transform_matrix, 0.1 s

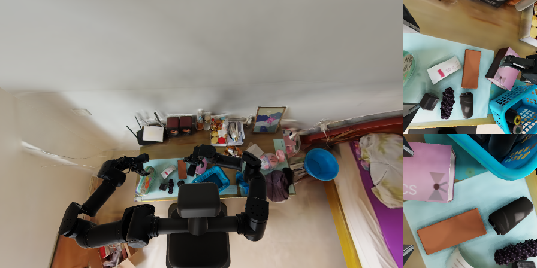R 362 28 112, -6 12 -99, 28 95 10, 105. L 324 312 240, 8 -49 -87, -99 -17 0, 90. Camera 56 -3 1396, 39 -2 -92, -3 -100 1
right matrix: -0.957 0.284 -0.055 0.362 0.276 0.954 0.118 0.028 0.086 0.098 -0.992 0.112; gripper: 0.105
left matrix: 0.149 -0.985 0.083 0.324 -0.854 -0.170 -0.492 0.312 0.499 0.003 -0.867 0.240; gripper: 0.090

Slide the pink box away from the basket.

right matrix: -0.946 0.319 -0.063 0.371 0.313 0.946 0.086 0.012 0.087 0.061 -0.994 0.105; gripper: 0.106
